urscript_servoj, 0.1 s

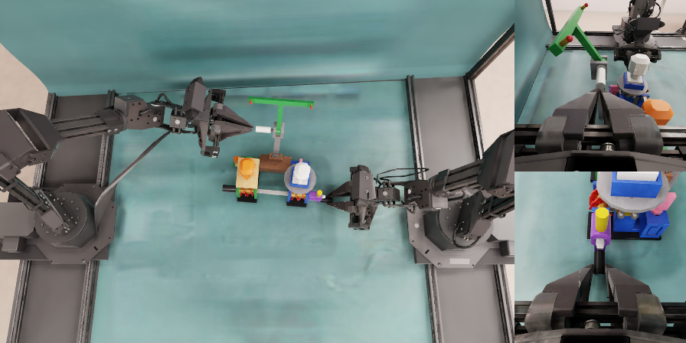R joints -21 5 75 -20 -44 5, 64 -178 27, 6 79 -61, 100 -8 -1, 14. L joints 42 8 36 65 -50 -43, 198 31 180, -6 -97 -21, -100 6 4, 0. Camera -159 -6 1039, 28 2 -96, 1 -100 -1
servoj([-0.3660, 0.0919, 1.3090, -0.3512, -0.7696, 0.0898]) # right
rq_move(205) # right
servoj([0.7246, 0.1351, 0.6337, 1.1317, -0.8707, -0.7492]) # left
rq_move(255) # left

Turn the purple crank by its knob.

rq_move(255) # right
servoj([0.7031, 0.1567, 0.6066, 1.1280, -0.8625, -0.7541]) # left
